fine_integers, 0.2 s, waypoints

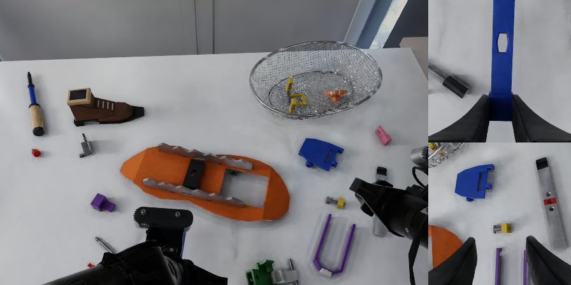R 318 -279 114, 63 7 -77, -38 -84 -38, 46. L 215 54 79, 26 -1 -97, -13 -99 -2, 22. Camera 83 -6 643, 56 -2 -83, -3 -100 0
31785,-27860,11352,-26448,7290,-9198,4594,21529,5352,7938,-31065,2038,-4044,2152

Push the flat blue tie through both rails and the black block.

36368,-30736,12462,-28043,3411,-12737,4840,24317,7432,5673,-30973,4459,-4356,0
